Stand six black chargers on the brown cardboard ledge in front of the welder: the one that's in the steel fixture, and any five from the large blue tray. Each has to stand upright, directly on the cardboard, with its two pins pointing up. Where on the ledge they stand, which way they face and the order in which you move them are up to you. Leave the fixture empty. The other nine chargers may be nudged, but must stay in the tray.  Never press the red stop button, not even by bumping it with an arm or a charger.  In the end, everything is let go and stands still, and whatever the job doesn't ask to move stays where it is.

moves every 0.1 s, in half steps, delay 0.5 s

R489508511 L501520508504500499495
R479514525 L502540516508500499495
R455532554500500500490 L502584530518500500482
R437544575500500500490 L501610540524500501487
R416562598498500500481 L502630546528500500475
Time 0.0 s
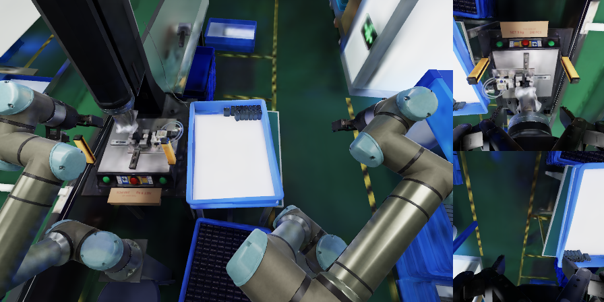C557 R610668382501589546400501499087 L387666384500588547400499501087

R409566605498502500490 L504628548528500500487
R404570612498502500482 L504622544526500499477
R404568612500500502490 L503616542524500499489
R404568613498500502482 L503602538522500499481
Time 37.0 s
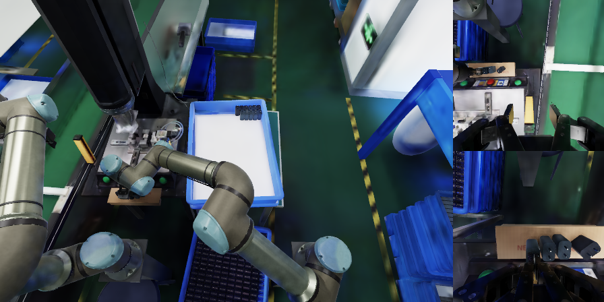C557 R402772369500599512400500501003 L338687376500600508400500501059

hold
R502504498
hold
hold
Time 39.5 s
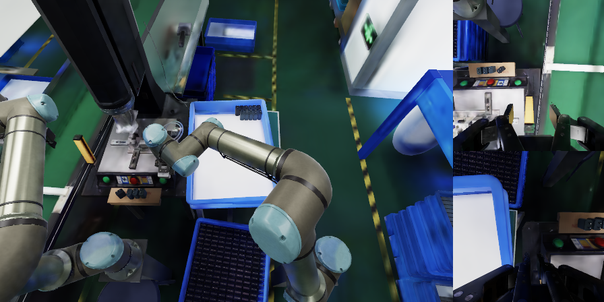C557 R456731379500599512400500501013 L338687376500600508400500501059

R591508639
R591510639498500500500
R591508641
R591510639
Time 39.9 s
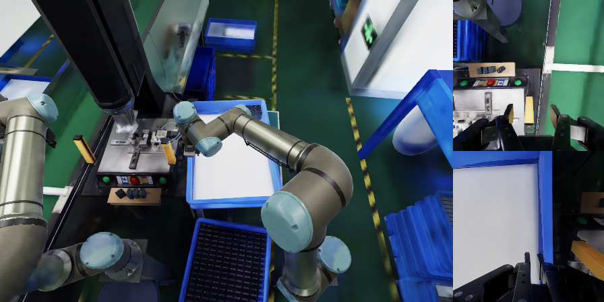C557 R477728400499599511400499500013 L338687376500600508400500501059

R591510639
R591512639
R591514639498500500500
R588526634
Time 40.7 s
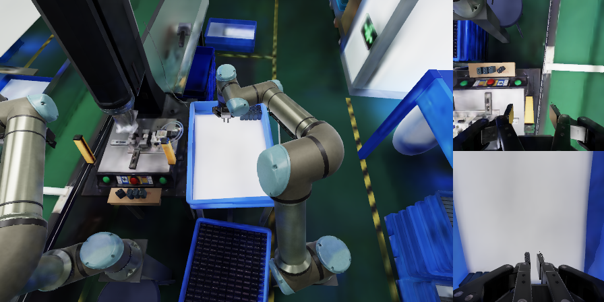C557 R509732451499599510400499500013 L338687376500600508400500501059

R538546558
R518524528
R510510513
hold
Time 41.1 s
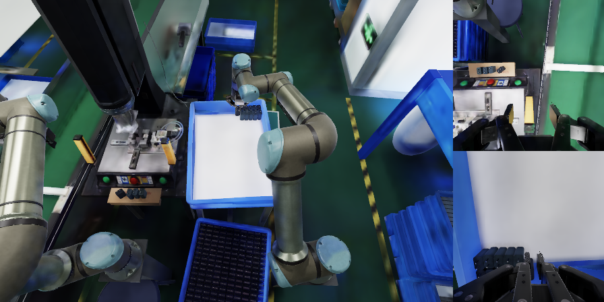C557 R524740473499600510400499500013 L338687376500600508400500501059

hold
hold
hold
R500514500498502502500
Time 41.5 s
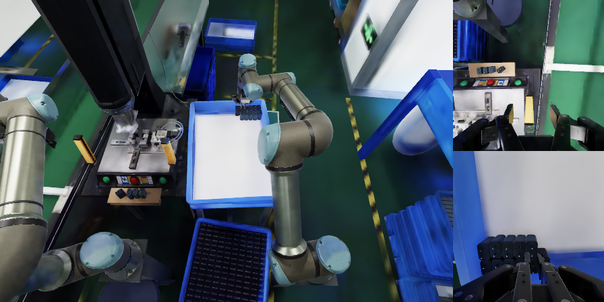C557 R528745480499600510400499500013 L338687376500600508400500501059

R500530498
R500538498
R500534498
R500530500
R500530500
R500522498
R500510498
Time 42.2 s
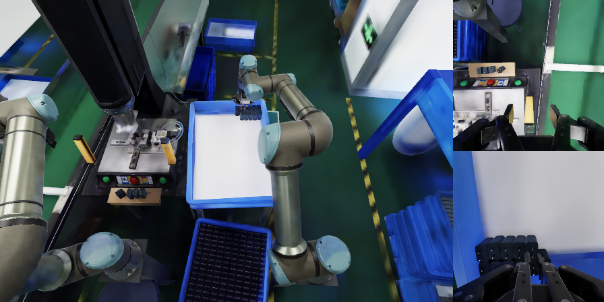C557 R528749480498600509400498501013 L338687376500600508400500501059

R500504498500500500487
R500502500500500500487
R500502500500500500487
hold
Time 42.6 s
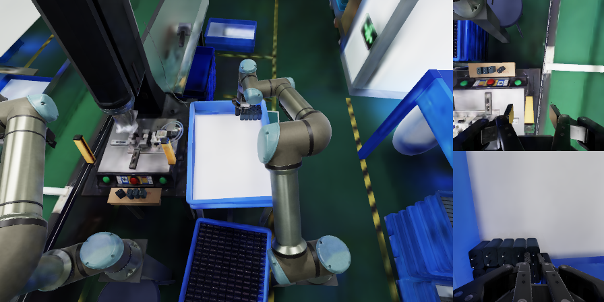C557 R528753480498600509400498501013 L338687376500600508400500501059

R500484502
R500466502
R500442502
R500426502
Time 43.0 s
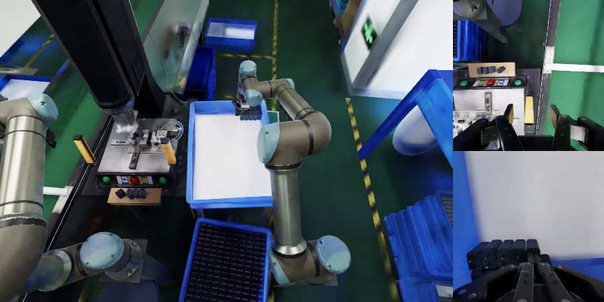C557 R528754479498600509400498501004 L338687376500600508400500501059

R501424504
R503428504
R502454502
R502478500
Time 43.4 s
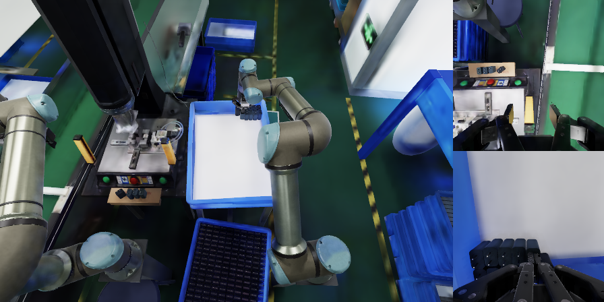C557 R528750480498600509400498501004 L338687376500600508400500501059

hold
hold
hold
hold
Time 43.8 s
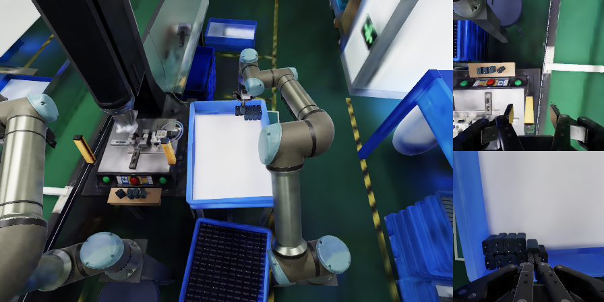C557 R529737480498600509400498501004 L338687376500600508400500501059

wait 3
R490488483
R477476467
R454454429
R439440405
R426436379
R421442371
R417458364
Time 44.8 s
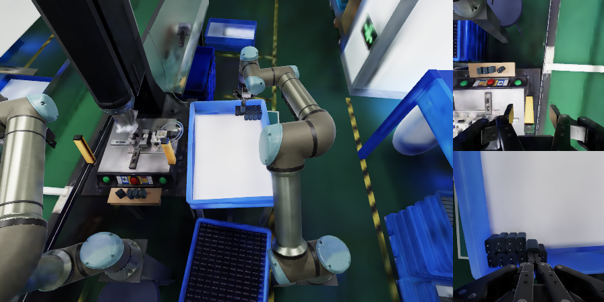C557 R527735477498600509400498501004 L338687376500600508400500501059

R416466364502500498497
R413480362
R413486360
R413494358
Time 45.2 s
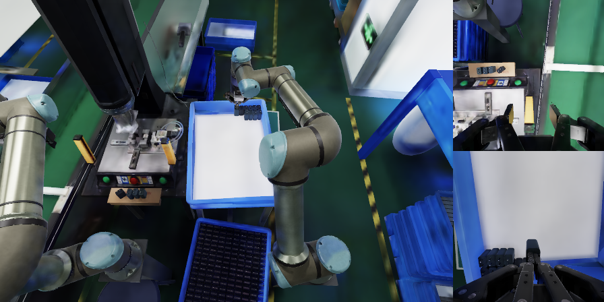C557 R515725458498600509400498501004 L338687376500600508400500501059

R415494358
R413496360502500500497
R415494360
R413496360
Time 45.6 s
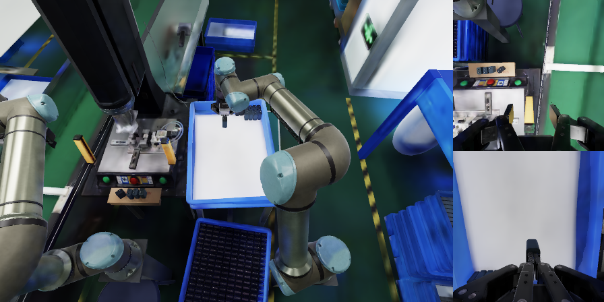C557 R500720433499600510400499501004 L338687376500600508400500501059

R413496360502500498497
R406504365
R398510372
R383530392
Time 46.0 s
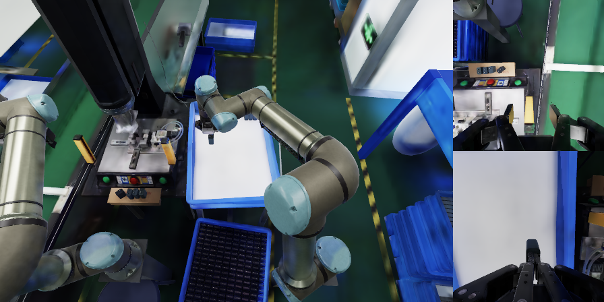C557 R484719407499599510400499501004 L338687376500600508400500501059

R371544408502500500497
R361564440
R359572458
R358584482
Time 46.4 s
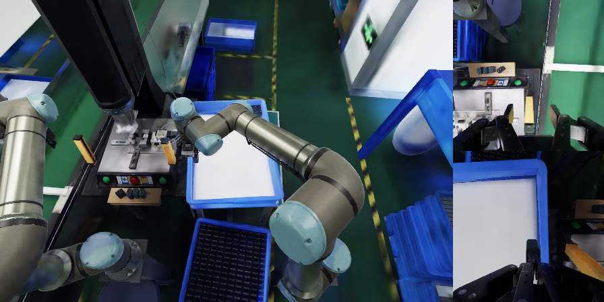C557 R468719383500599511400500501004 L338687376500600508400500501059

R360586490
R367598497
R375606498
R407616498
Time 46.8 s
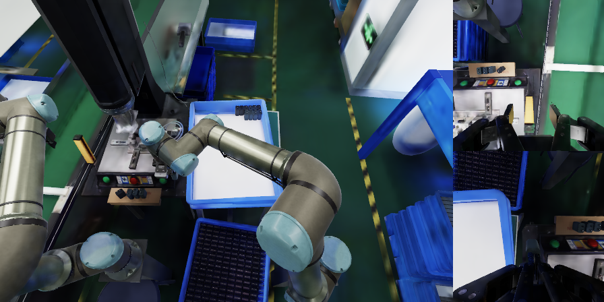C557 R443728370500599512400500501004 L338687376500600508400500501059

R431616499
R465616497
R475610497
R492584497
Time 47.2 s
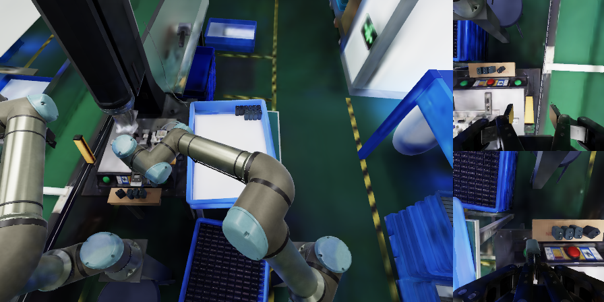C557 R419745369500599512400500501004 L338687376500600508400500501059

R498560498
R502536498
R500532498
R500520498
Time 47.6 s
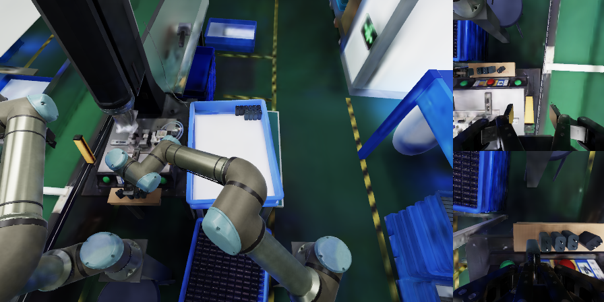C557 R410765369500599512400499501004 L338687376500600508400500501059

R500512498
R500504498
R500504498
R502504498
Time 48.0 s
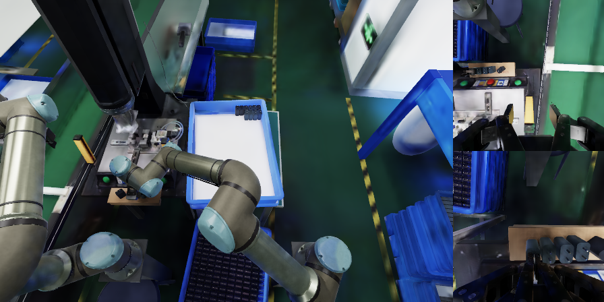C557 R409773369500599512400499501004 L338687376500600508400500501059

R502504498
R500504498
hold
R500500500500500500514
R502498500500500500510
R500496500500500500509
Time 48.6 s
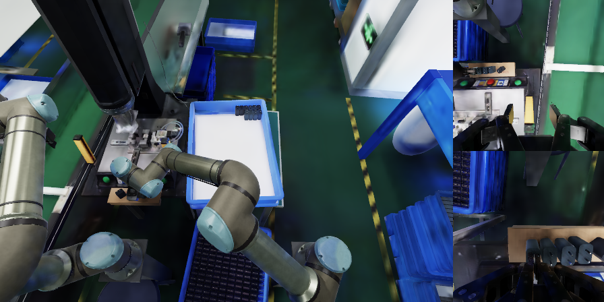C557 R410774369500599512400500501004 L338687376500600508400500501059

R498492500
R500468500
R500444500
R529408504
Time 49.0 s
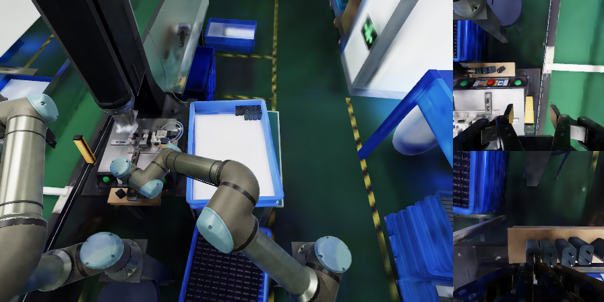C557 R410775369500599512400500501013 L338687376500600508400500501059

R557390507
R600386511
R619394513
R633402515
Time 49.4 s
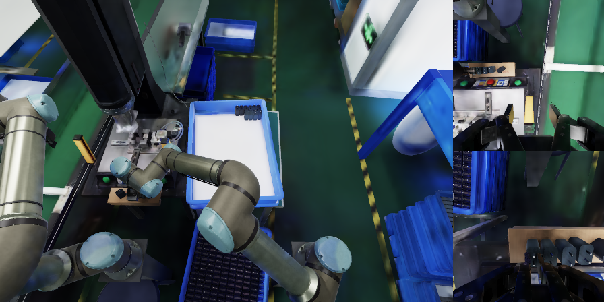C557 R410770368500599512400500501013 L338687376500600508400500501059

R633402517
R633410531
R635418545
R629436574
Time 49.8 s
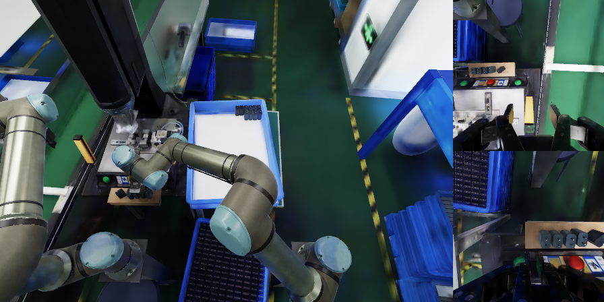C557 R424752370500599512400500501013 L338687376500600508400500501059

R623448591
R610470615498498500500
R601482624
R589498638
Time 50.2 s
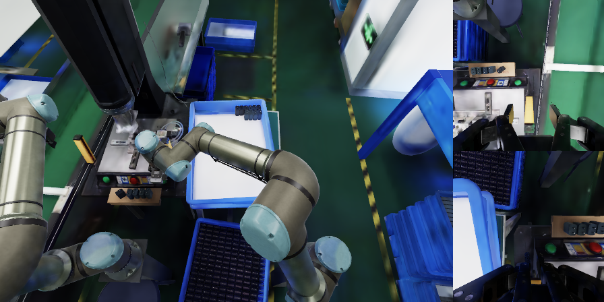C557 R449735375500599512400500501013 L338687376500600508400500501059

R583504642
R580510645498498500500
R579510643
R579510643
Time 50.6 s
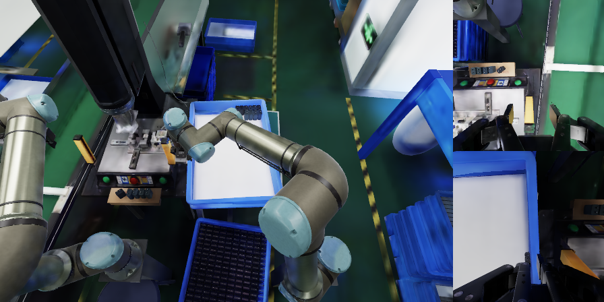C557 R469728394500599512400500500013 L338687376500600508400500501059

R579510643498498502500
R580510645
R579510643
R579512643
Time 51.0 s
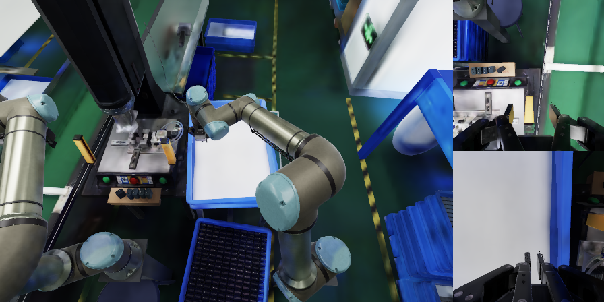C557 R484729420500599511400500499013 L338687376500600508400500501059

R579516643
R577528639498498500500
R574536633
R566550620
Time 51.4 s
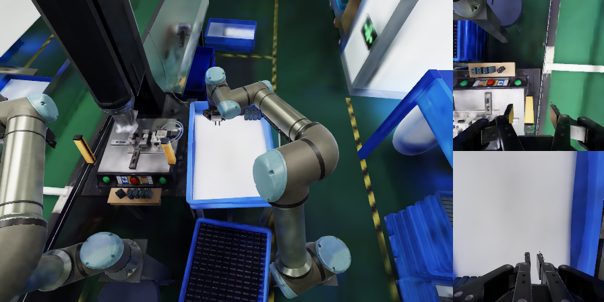C557 R498731446499599510400499498013 L338687376500600508400500501059

R561556609
R545554579
R534544558
R516526528
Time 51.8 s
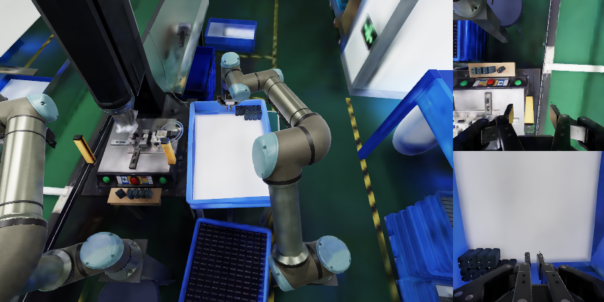C557 R512735471498600510400499498013 L338687376500600508400500501059

R508512513
hold
hold
hold
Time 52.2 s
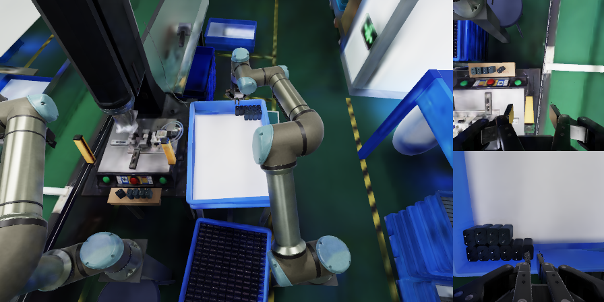C557 R521744487498600509400499498013 L338687376500600508400500501059

R500516500
R500530498
R500538498
R500534498
R500530500
R500528498
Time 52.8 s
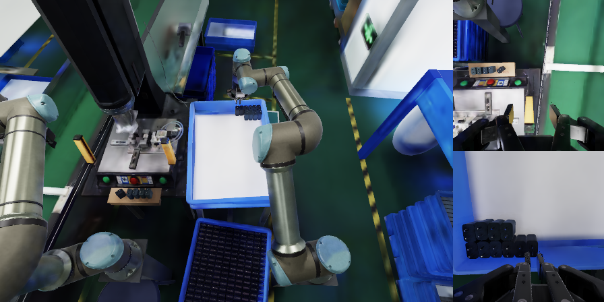C557 R522746489498600509400499498013 L338687376500600508400500501059

R500518498
R500510498
R500504500500500500487
R500504500500500500487
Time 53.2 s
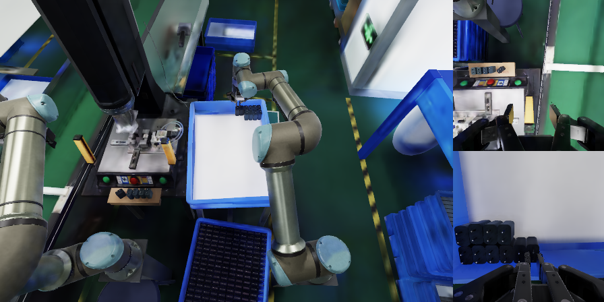C557 R522752489498600509400499498013 L338687376500600508400500501059

R500502500500500500488
hold
R500486500
R500468500
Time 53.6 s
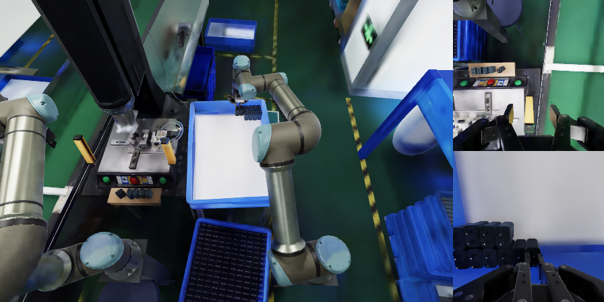C557 R522754488498600509400499498013 L338687376500600508400500501059

R500442502
R501422504
R501420504
R501424504
R501450504
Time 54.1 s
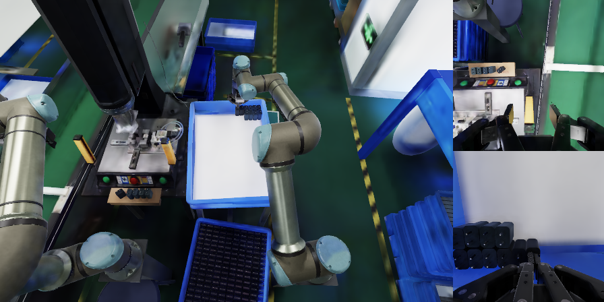C557 R522753488499600509400499498003 L338687376500600508400500501059

R501472504
R502492502
R502492502
R502494502
